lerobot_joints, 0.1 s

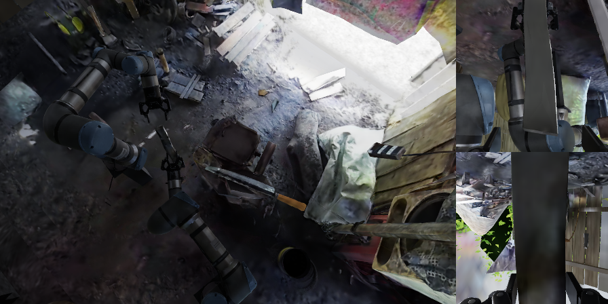R joints 2 -174 -80 74 58 -180, 252 316 379, 50 86 -1, -86 50 0, 53. L joints -55 -83 -113 -126 70 -15, 284 375 695, -40 -71 -58, 87 -50 0, 82. Camera 207 -277 1946, 19 24 -95, 78 -62 0
{"right_j1.pos": 1.8, "right_j2.pos": -174.0, "right_j3.pos": -80.1, "right_j4.pos": 73.7, "right_j5.pos": 58.1, "right_j6.pos": -180.1, "right_grip.pos": 60, "left_j1.pos": -54.7, "left_j2.pos": -82.9, "left_j3.pos": -113.2, "left_j4.pos": -125.6, "left_j5.pos": 69.9, "left_j6.pos": -15.3, "left_grip.pos": 93}

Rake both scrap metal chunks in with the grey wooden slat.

{"right_j1.pos": 1.7, "right_j2.pos": -174.0, "right_j3.pos": -80.1, "right_j4.pos": 73.9, "right_j5.pos": 58.1, "right_j6.pos": -180.2, "right_grip.pos": 14, "left_j1.pos": -57.0, "left_j2.pos": -81.7, "left_j3.pos": -122.3, "left_j4.pos": -117.0, "left_j5.pos": 67.8, "left_j6.pos": -16.3, "left_grip.pos": 89}
